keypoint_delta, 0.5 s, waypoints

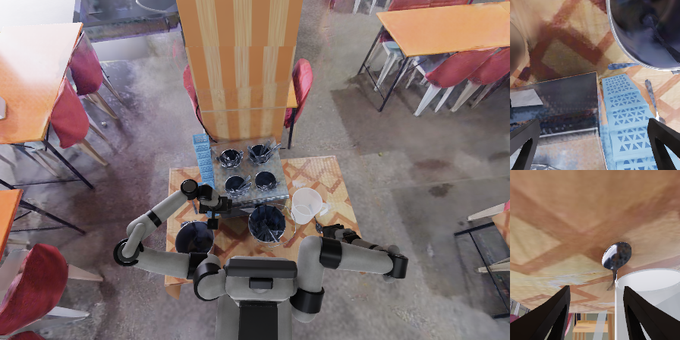R 390 1336 421, -12 85 52, -98 -1 -21, 44. L -149 1130 434, -1 100 1, -100 -1 2, 89. Camera 1398, 1 87 50, 100 -2 0

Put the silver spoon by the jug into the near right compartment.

R493518502501499503493500495
